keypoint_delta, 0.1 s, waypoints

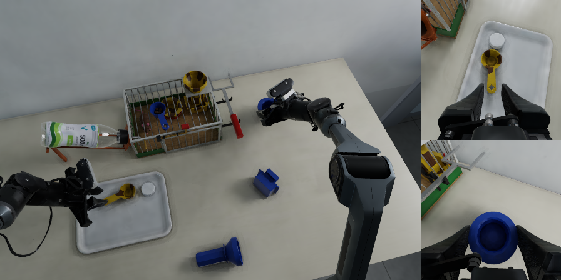R 192 811 554, -44 70 56, 79 0 62, 76. L -301 794 247, 45 87 21, 45 -2 -89, 32. Camera 864, 0 88 47, 100 0 0

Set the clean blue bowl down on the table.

R501513499511501507490501490 L502499499498502498494501506
